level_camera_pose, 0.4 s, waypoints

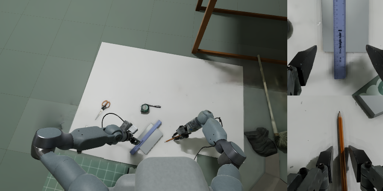R 220 1473 326, -58 77 -25, -40 0 92, 24. L -45 1374 299, 40 91 10, 72 -24 -65, 69. Camera 1489, 0 91 41, 100 0 0
R555868331442577475460500592024 L489843325540591510572476435069

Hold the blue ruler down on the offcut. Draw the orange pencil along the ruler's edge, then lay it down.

R559855334442577475460500592064 L489843325540591510572476435070
